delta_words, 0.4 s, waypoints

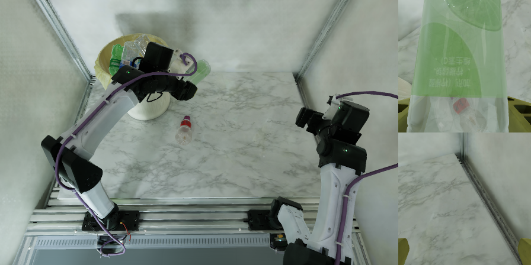R 400 555 381, 31 54 78, 93 0 -37, 93. L -39 541 510, 51 66 56, 73 1 -68, 56. Camera 851, 1 86 51, 100 -1 0

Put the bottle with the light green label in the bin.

R right 0 open 1 L left 130 up 67 away 89 tipaway 2 ccw 25 tipright 3 close 40
